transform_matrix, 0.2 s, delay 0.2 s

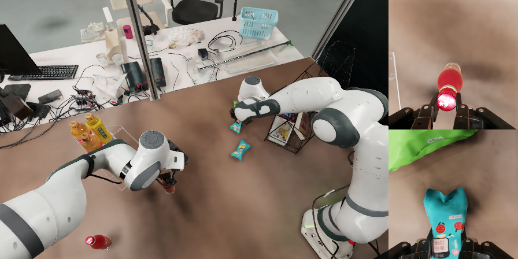R 619 -411 21, 0 0 -100, -76 -65 0, 36. L 370 82 175, 0 2 -100, -88 -47 0, 27. Camera 52 55 1047, 50 -17 -85, -31 -95 0
right matrix: 0.655 -0.756 -0.001 0.619 -0.756 -0.655 -0.002 -0.411 0.001 0.002 -1.000 0.021; gripper: 0.036
left matrix: 0.468 -0.884 -0.004 0.370 -0.884 -0.468 0.018 0.082 -0.018 -0.004 -1.000 0.175; gripper: 0.027

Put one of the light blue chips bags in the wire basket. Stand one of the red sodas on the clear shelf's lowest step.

right matrix: 0.655 -0.756 -0.001 0.622 -0.756 -0.655 -0.001 -0.409 0.000 0.001 -1.000 0.022; gripper: 0.000
left matrix: 0.484 -0.875 -0.003 0.374 -0.875 -0.484 0.006 0.076 -0.006 0.000 -1.000 0.175; gripper: 0.000
